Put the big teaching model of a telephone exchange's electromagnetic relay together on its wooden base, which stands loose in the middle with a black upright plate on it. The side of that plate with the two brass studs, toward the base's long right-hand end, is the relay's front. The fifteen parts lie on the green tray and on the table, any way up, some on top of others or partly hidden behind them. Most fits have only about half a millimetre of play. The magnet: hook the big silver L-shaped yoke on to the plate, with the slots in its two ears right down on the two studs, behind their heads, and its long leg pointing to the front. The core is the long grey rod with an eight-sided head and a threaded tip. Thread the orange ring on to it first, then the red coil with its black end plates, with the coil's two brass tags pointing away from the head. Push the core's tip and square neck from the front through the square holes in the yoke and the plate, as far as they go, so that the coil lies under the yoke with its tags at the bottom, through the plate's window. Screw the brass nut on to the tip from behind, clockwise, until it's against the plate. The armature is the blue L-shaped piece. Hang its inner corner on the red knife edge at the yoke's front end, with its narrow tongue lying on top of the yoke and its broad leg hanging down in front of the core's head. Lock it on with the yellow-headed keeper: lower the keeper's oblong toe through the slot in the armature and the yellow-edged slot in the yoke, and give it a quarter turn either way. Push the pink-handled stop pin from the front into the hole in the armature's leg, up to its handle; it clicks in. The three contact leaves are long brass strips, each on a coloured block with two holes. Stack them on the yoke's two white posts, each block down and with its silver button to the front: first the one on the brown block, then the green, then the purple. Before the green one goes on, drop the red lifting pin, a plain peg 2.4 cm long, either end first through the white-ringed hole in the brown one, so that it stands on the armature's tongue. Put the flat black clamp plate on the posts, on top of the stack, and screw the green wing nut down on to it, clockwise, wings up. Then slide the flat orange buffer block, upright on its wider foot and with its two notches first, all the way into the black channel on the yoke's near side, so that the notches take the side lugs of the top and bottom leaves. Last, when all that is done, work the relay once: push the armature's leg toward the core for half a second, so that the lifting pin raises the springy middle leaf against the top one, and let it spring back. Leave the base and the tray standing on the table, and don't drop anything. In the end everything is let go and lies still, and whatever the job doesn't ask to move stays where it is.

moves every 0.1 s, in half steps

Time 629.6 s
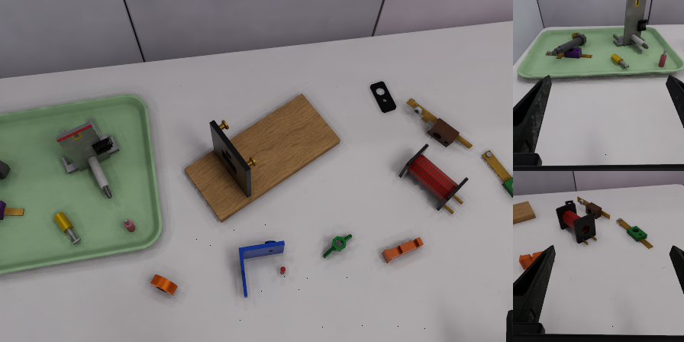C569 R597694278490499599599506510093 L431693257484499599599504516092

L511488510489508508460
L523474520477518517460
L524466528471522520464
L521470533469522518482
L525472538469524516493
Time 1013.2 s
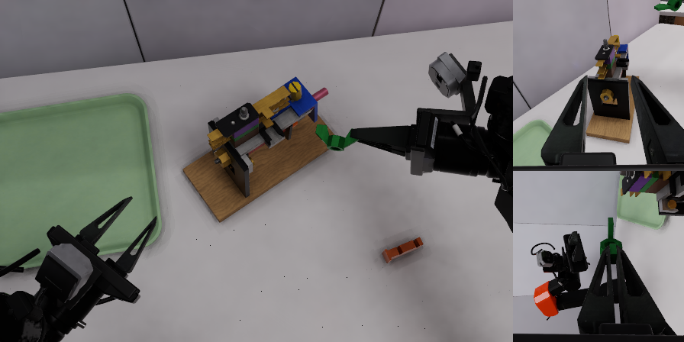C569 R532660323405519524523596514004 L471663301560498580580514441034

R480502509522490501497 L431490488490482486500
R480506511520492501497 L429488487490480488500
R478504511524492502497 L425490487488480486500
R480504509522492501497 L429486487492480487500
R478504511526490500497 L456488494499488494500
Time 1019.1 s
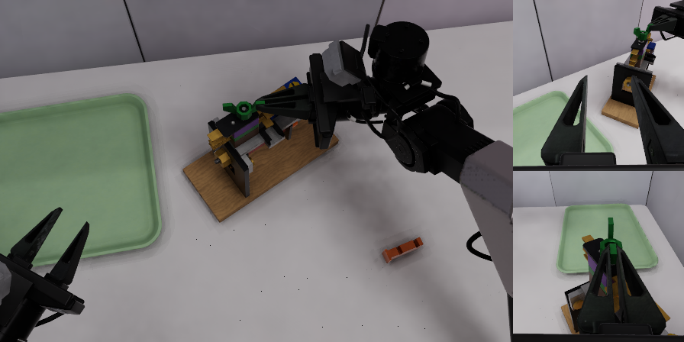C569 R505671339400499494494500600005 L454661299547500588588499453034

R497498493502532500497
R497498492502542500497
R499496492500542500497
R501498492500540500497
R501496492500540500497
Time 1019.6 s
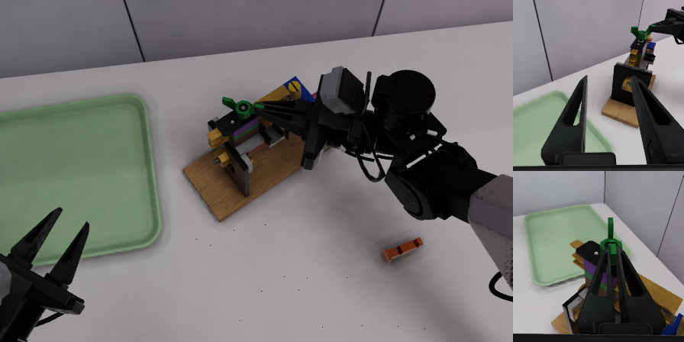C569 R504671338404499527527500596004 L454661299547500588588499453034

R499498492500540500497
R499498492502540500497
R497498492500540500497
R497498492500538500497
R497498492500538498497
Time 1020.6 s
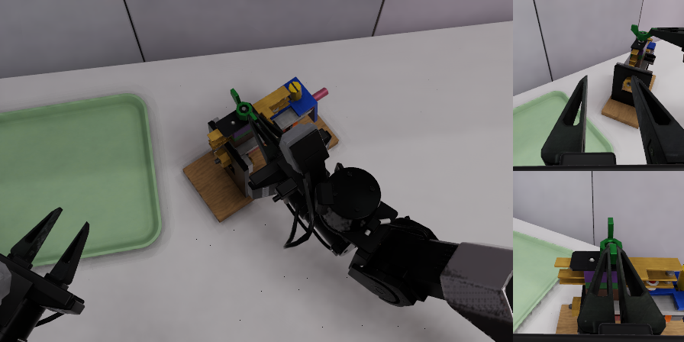C569 R503671335445499584584500555004 L454661299547500588588499453034

R492504497500538500497
R492504499500538500497
R492504499498538498497
R492506499498538498497
R492506501498540498497
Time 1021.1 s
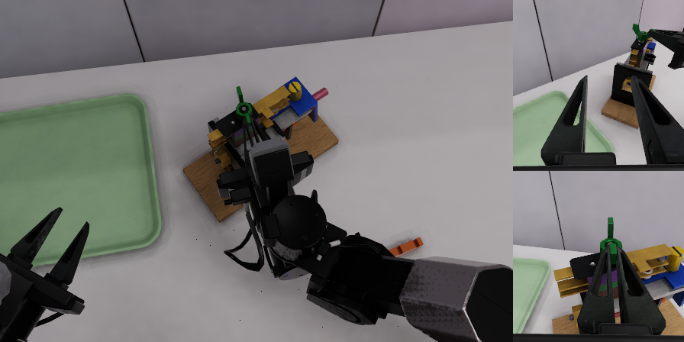C569 R501671334476500597597500524004 L454661299547500588588499453034

R492506501500540498497
R492508501500540498497
R492508501500540500497
R492508503498542498497
R492508503498542498497
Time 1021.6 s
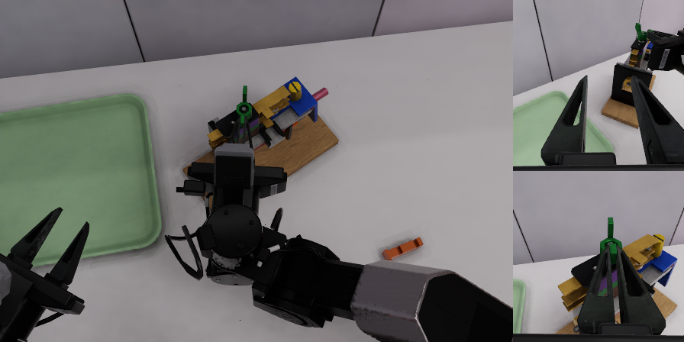C569 R500671334511500599599500489004 L454661299547500588588499453034

R494508501500524498497
R496508501500508500497
R498504502
hold
hold
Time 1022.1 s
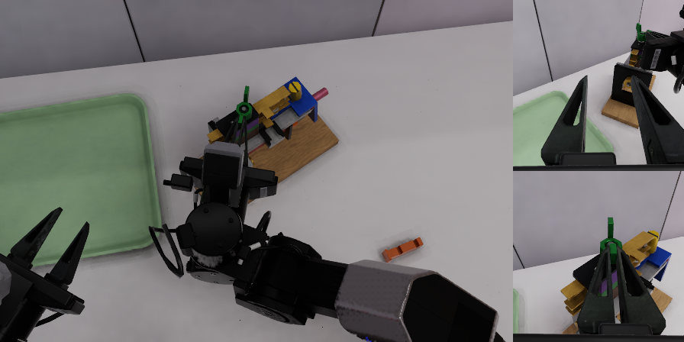C569 R499672335518500598598500482005 L454661299547500588588499453034

hold
R500500500500500498540
R500500500500500498540
R498500500500500500540
R498500500500500500536
R500500500500500500523
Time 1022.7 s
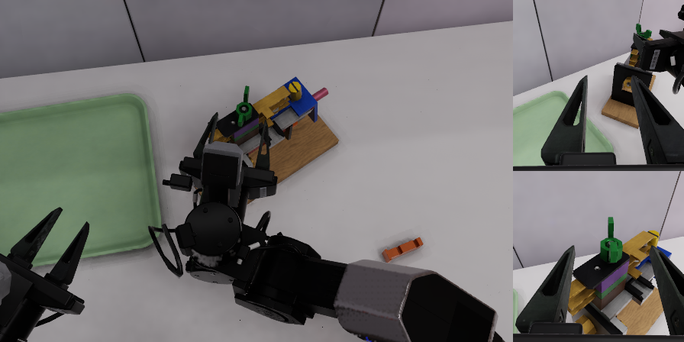C569 R499672335518500598598500482064 L454661299547500588588499453034

R500498500500500500510
hold
hold
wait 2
R504498501500484500500
R508496503500468500500
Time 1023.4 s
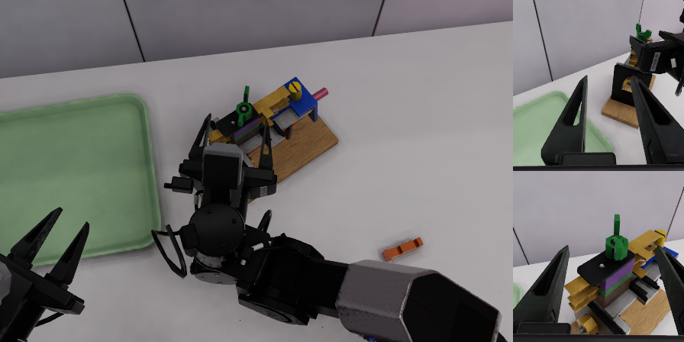C569 R498673335510500599599499490069 L454661299547500588588499453034

R516490502500462500500
R520480501502462502500
R518480499502462502500
R516484500502462502500
R516486502500462502500
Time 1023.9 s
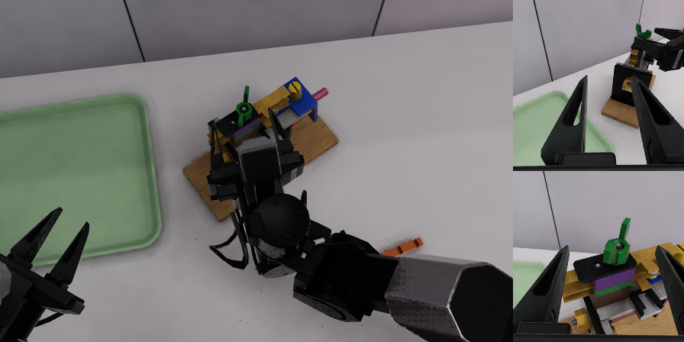C569 R500673336474500597597499526069 L454661299547500588588499453034

R516488502500464500500
R514486502502464502500
R512488502502462502500
R511492506502462500500
R509492505500464500500
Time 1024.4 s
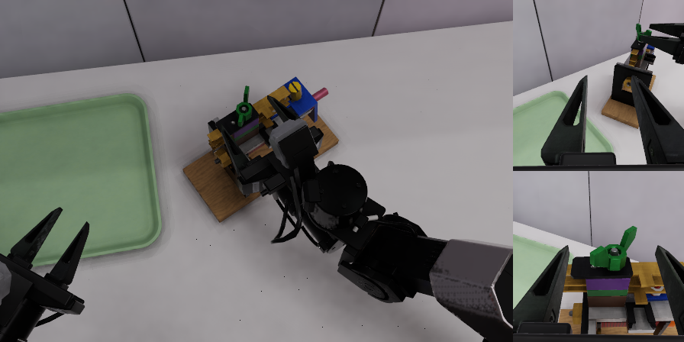C569 R501672337442500582582500558069 L454661299547500588588499453034

R507494505500464500500
R503494505500462500500
R503500508500462500500
R501502508500464500500
R499502510500464500500
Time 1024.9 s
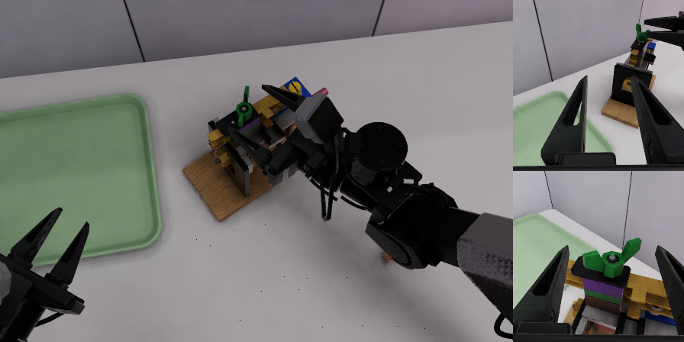C569 R501670338418499557557501582069 L454661299547500588588499453034

R495508507500462498500
R495508509500462498500
R493510509498462498500
R490508511498462498500
R488510510500462500500
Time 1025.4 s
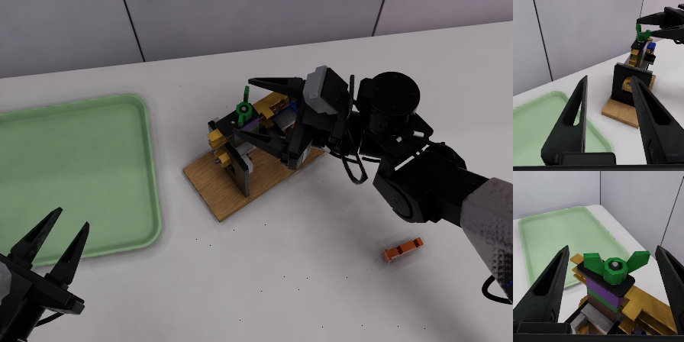C569 R500669338403499524524500597069 L454661299547500588588499453034

R493512509500480500500
R495516509
R496510501
R498504500
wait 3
R495502495500498500500
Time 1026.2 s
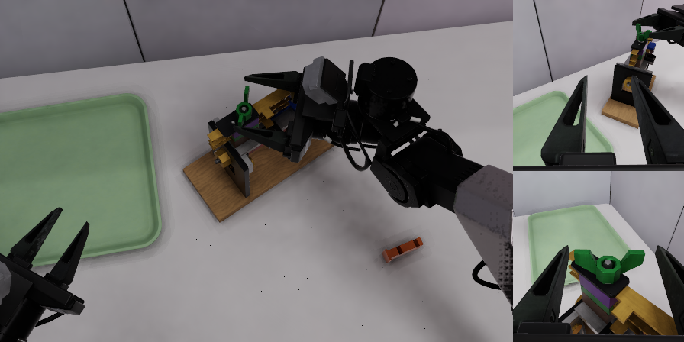C569 R499671340402500519519501598069 L454661299547500588588499453034

R491502493500496500500
R493502493500496500495
R496500497500498500495
R500500500500500500495
R500500498500500500495
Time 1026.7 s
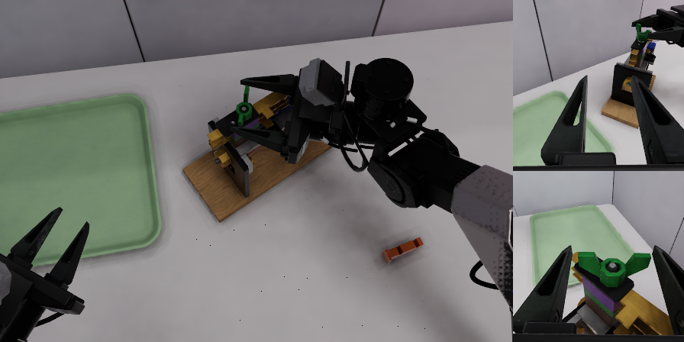C569 R498671339402500518518500598064 L454661299547500588588499453034

R500500498500498500495
R500500498500498500495
R500500500500500500495
R500500500500500500495
R500500500500500500495
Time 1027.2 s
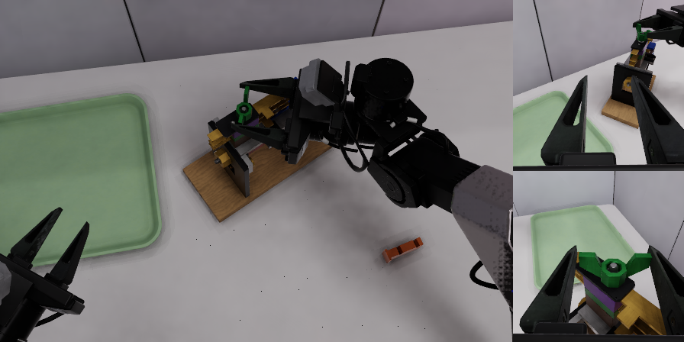C569 R498671339402500518518500598056 L454661299547500588588499453034

R500502500500500500495
R500502500500500500495
R500500500500500500495
R500500500500500500495
R500500500500500500495
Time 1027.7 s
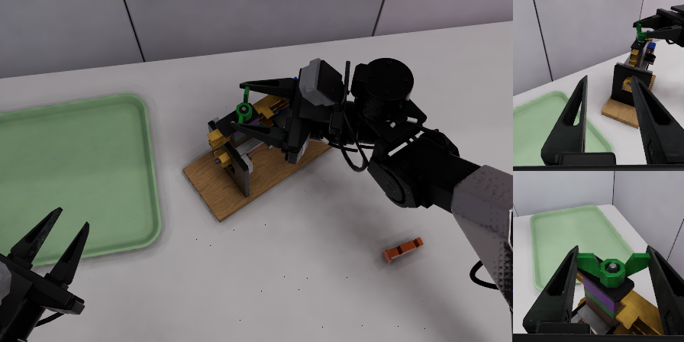C569 R498671339402500518518500598054 L454661299547500588588499453034

R502500500498516500508
R502498502498534500500
R502498500498542500500
R504498501500540500500
R504498499500540502500
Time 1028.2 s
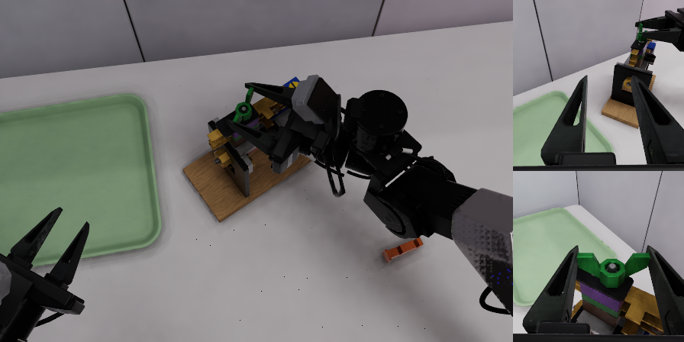C569 R498671340411500545545500589054 L454661299547500588588499453034

R504498499500540502500
R504498499500538500500
R502496498498538500500
R502498498498538502500
R502500500500538502500
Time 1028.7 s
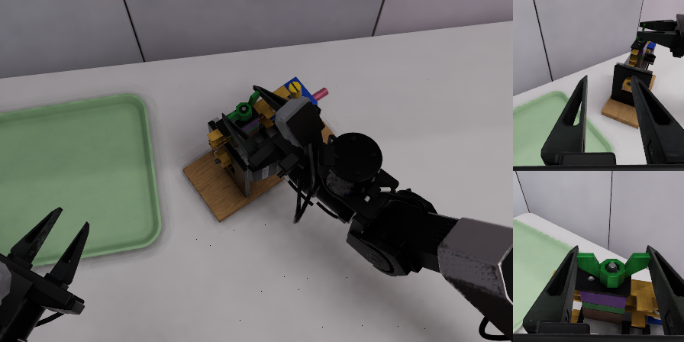C569 R499671340432500574574500568054 L454661299547500588588499453034

R502502500500538500500
R500502500498538500500
R502502500498538500500
R502504500498538500500
R500504500500540502500
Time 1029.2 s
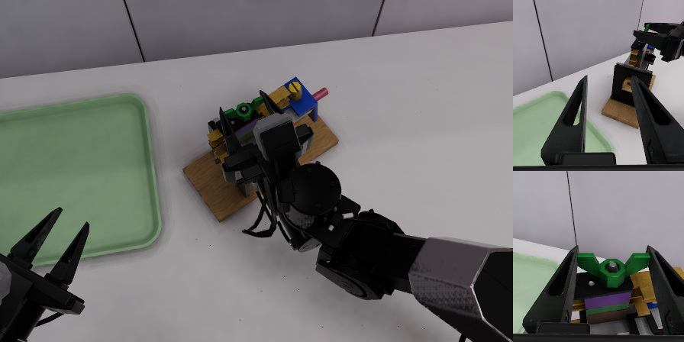C569 R499671341462500592592500538054 L454661299547500588588499453034

R500504500500540500500
R500504500498540500500
R500506500498540500500
R500506500500540500500
R500506500500540500500
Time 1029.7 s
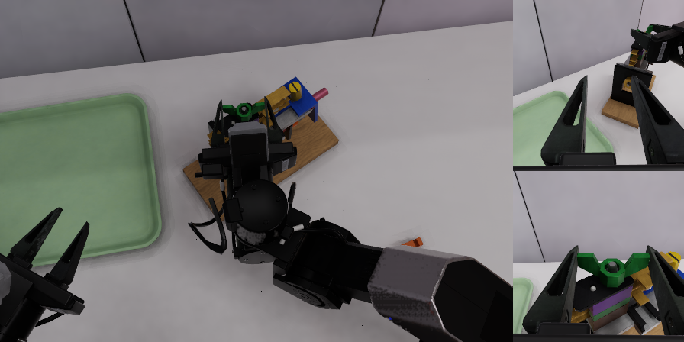C569 R500671341496500600600500504054 L454661299547500588588499453034

R500506498498540500500
R498506498498540500500
R498506498500542500500
R498506498500542502500
R498508498500524502500
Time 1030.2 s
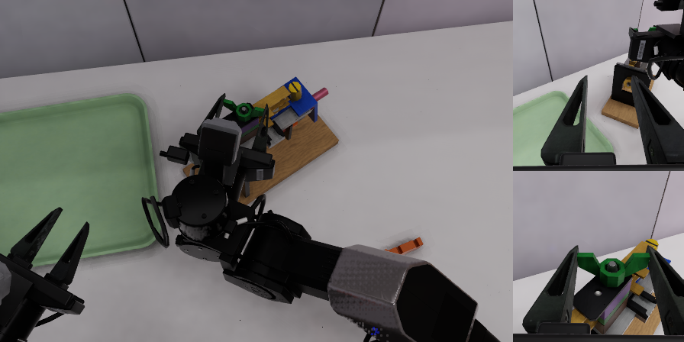C569 R501672341529501596596500471054 L454661299547500588588499453034

R496506499500508498500
hold
hold
hold
hold
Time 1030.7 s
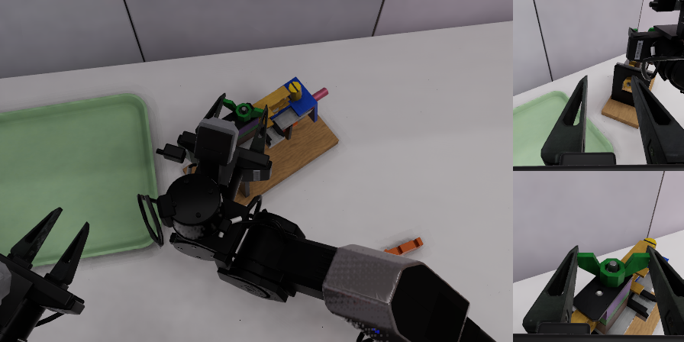C569 R501672341531500595595500469054 L454661299547500588588499453034

R498500498500500500517
R498500498500500500517
R500500500500500500510
R504498503
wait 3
R502498498500484500500
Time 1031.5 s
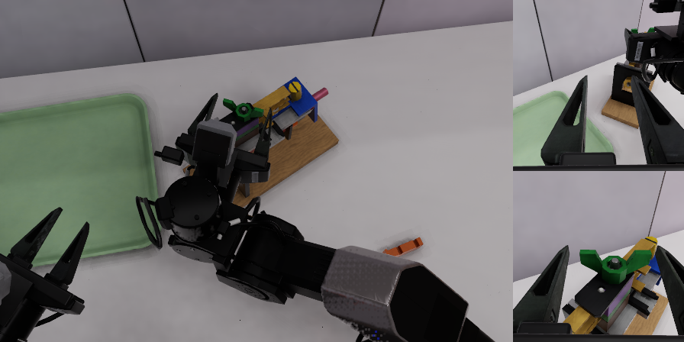C569 R499672340528500596596500472070 L454661299547500588588499453034

R501498496500468500500
R507492491500462500500
R514478490502462502500
R516476490502462502500
R515480492502464502500
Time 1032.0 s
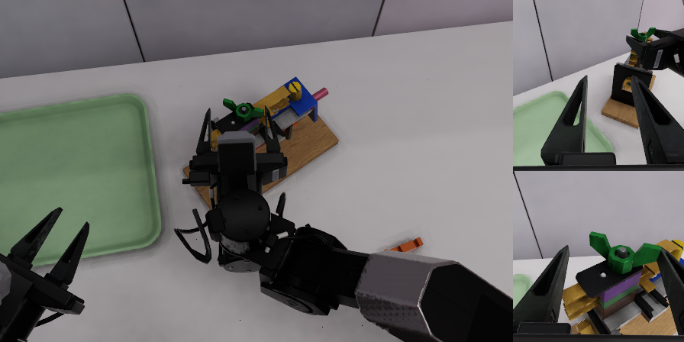C569 R498673339494501600600499506070 L454661299547500588588499453034

R517484494502464502500
R515486494502462502500
R517486494502462502500
R517486494502464502500
R517488494502464502500
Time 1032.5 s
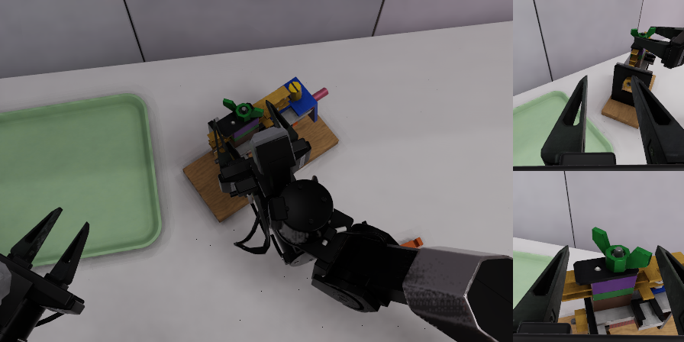C569 R499673337459500591591500541070 L454661299547500588588499453034

R515490496502462500500
R516492498500464500500
R516492500500464500500
R514492500502462500500
R516496500502464500500
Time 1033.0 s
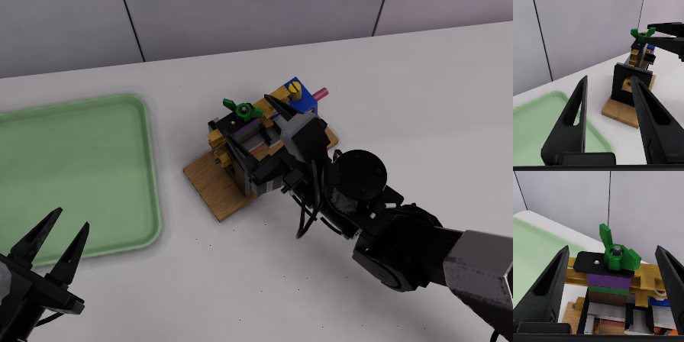C569 R501672336430500571571500570070 L454661299547500588588499453034

R514500504500464500500
R511500506500464500500
R511502508500464500500
R507500509500464500500
R504506511500464500500
